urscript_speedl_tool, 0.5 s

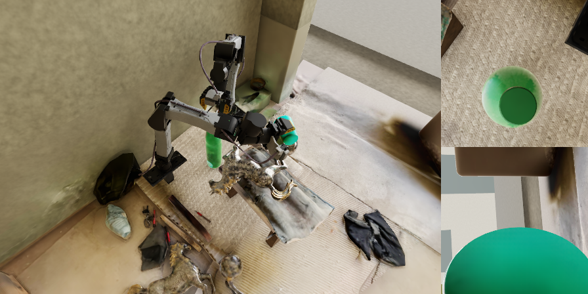R 248 721 590, 94 25 24, -23 97 -13, 63. L -24 775 775, -20 89 -42, -95 -7 30, 79. Camera 1197, 0 80 60, 100 0 0

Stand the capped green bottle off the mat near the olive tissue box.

speedl(in_tool([0.000, -0.001, 0.000, 0.00, 0.00, 0.00]), a=5) # right
rq_move(194) # right
speedl(in_tool([-0.003, 0.015, 0.002, -0.01, -0.02, 0.09]), a=5) # left
rq_move(43) # left
